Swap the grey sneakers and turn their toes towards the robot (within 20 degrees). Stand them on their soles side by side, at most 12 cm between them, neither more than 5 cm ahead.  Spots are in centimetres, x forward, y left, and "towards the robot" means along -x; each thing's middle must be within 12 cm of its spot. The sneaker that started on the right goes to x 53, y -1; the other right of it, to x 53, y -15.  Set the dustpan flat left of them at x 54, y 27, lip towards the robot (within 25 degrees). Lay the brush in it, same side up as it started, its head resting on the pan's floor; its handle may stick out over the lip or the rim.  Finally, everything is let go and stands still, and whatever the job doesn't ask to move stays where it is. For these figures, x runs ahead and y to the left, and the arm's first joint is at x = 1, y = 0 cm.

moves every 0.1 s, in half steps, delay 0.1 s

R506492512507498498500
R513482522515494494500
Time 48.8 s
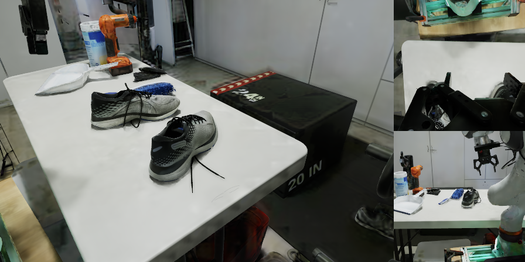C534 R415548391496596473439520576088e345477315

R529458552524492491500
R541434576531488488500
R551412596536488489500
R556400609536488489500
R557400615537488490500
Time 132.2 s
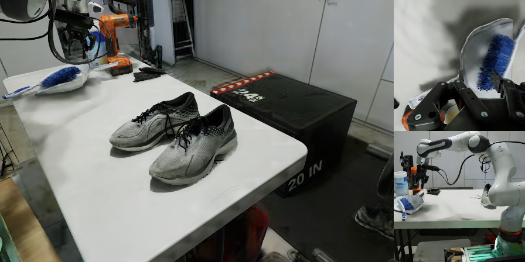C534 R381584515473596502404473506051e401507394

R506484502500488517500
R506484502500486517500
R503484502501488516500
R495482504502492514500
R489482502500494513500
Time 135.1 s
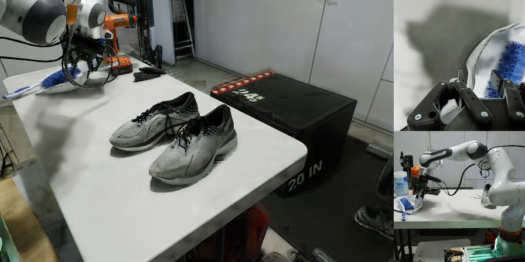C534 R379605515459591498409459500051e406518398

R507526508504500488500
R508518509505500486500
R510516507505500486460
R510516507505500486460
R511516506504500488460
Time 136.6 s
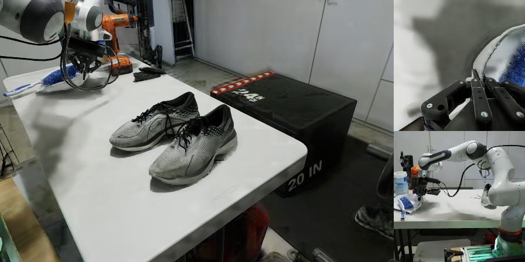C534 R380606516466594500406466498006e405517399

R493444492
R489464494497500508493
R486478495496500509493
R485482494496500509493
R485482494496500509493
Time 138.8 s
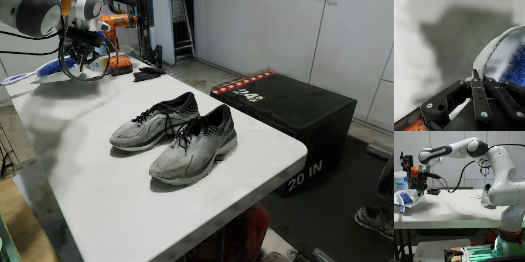C534 R380598515464593499407464499006e405514397

R535500476501482498493
R556500462500478497493
R574500451498476499493
R585500443500476497493
R587498437500474497493
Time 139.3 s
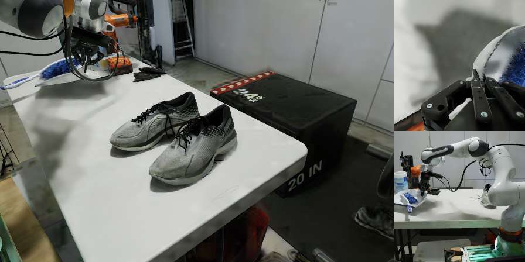C534 R386598511463593496408463490006e407514396

R585498433500474497493
R580498430499474494493
R578500426499472494493
R577500423499472492493
R580500420497472490493
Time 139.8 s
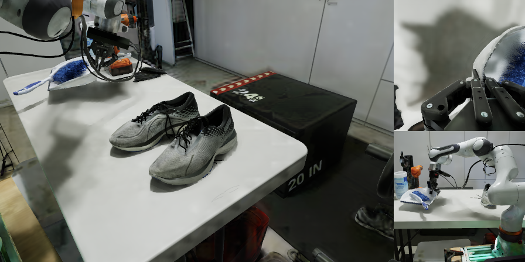C534 R401598503462592492411461476006e413514391

R580498420497472490493
R581498418497472490493
R581498418497472490493
R581498418497472490493
R580498420497472490493
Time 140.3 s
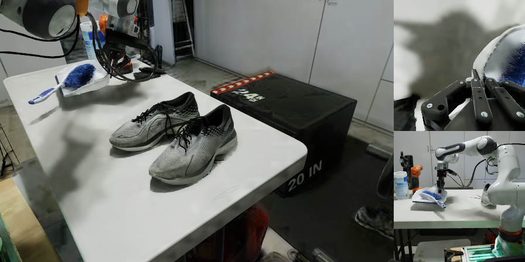C534 R416598494464592487415462463006e418512387

R577498420499472492493
R556498435497478490493
R546506442496478492493e498470476
R538514446496478492493
R529514454497482490493
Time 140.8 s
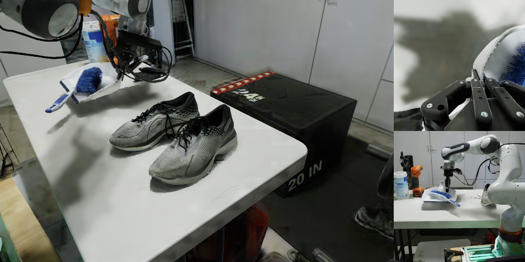C534 R427598486466592484421462452006e421511383

R523524460496486489493
R518528463496490489493
R517530468496492489493
R515532474497494490493
R516530479498494489493
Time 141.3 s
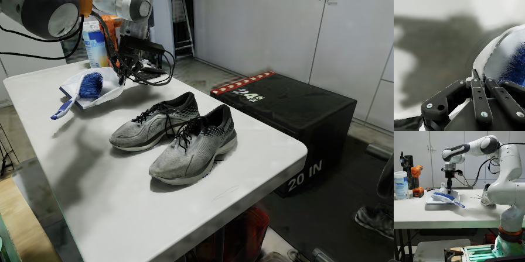C534 R429602483466592481424461448006e422511383

R515526484500496490493
R515528486500496490493
R514530488500496490493
R514534488502496491493
R514530488502496491493
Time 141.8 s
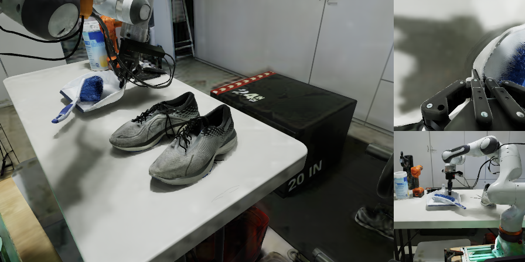C534 R429604482467592480424461448006e422512383

R514524488502496491493
R514518488500496490493
R514514488500496490493
R511510488500496493493
R507504490
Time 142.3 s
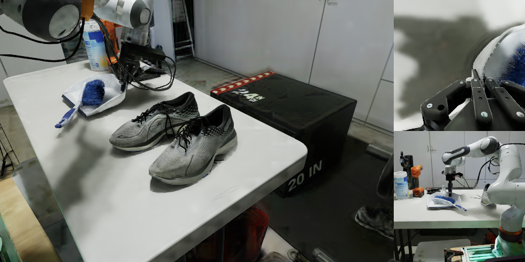C534 R430608481469593480424463447006e422512383

R504498491
R503492492
R502492494
R501494496
hold
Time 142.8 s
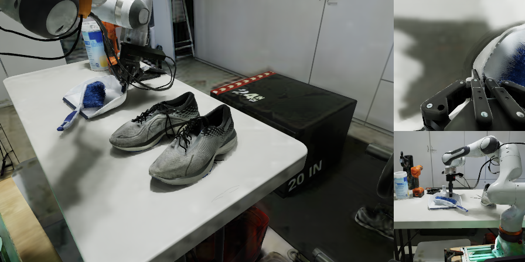C534 R431608480471594480423465446006e422511382

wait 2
R498502503
R499502504
R498500506
R498500506
R498500506
R499500504
R498500506
R499500504
R499500504
R499500504
R499500504
R499500504
R498500503499502502533
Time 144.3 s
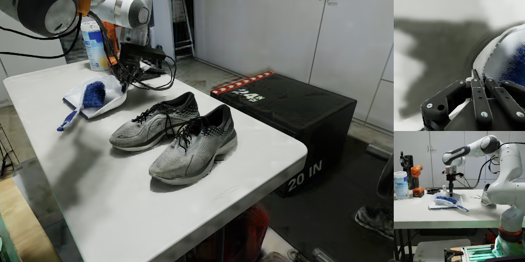C534 R431608480472594479423465446006e422510382

R498500503499502502533
R498500503499502502531
R494500501499500502522
R496492499499500502512
R496480499
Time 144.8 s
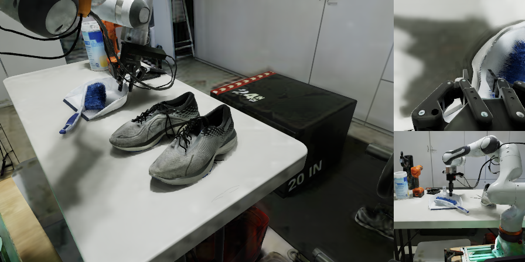C534 R431607481471594480423465446038e422510382

R503446500
R507416500
R512384501
R516364499
R514362498498498496540
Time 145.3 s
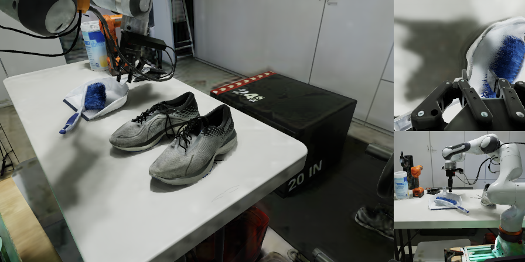C534 R432596482469593481424464447040e421509382

R514366498496498495540
R510398497495498496540
R508428496497498498536
R506462495497500498526
R508484493497500498516
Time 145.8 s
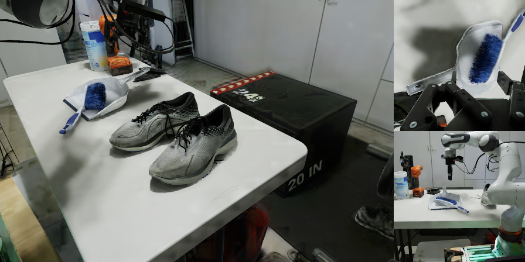C534 R433575483470594481423465446077e417507383

R506496492497500498507
R506500492
R506500492
R506500492
R505500494
R504500495
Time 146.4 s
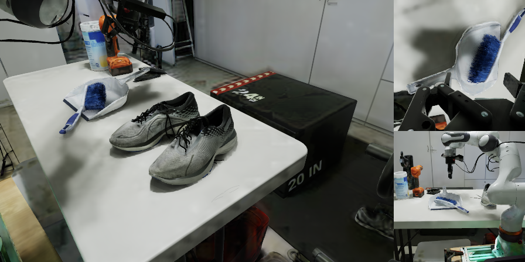C534 R434574483471593480423464447088e417507384

hold
hold
hold
hold
hold
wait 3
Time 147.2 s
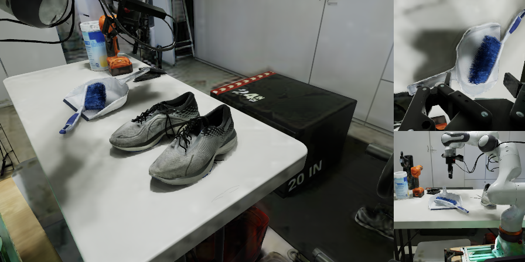C534 R434574483471594480423465447088e416507384

hold
hold
hold
hold
hold
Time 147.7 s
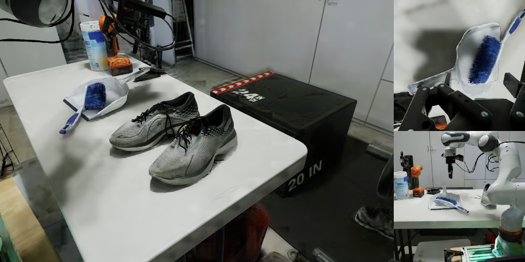C534 R434574483471594480423465447088e416507384

hold
hold
hold
hold
hold
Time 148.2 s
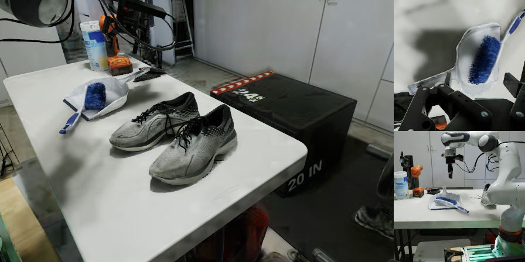C534 R434574483471594480423465447088e416507384

done
